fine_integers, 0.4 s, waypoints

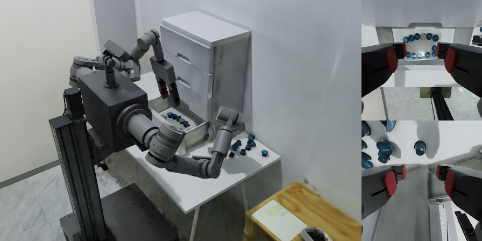R 581 -85 76, 28 60 -75, -90 43 0, 106. L 468 227 231, 22 0 -97, -5 -100 -2, 106. Camera -550 -1267 1316, 49 67 -56, 81 -59 0
58137,-8487,7644,-13230,20970,5078,10600,46752,22682,23089,-31104,832,-3500,10587

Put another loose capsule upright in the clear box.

55304,-12288,7543,-13235,21032,5115,10555,47012,22693,23318,-31079,835,-3532,10600
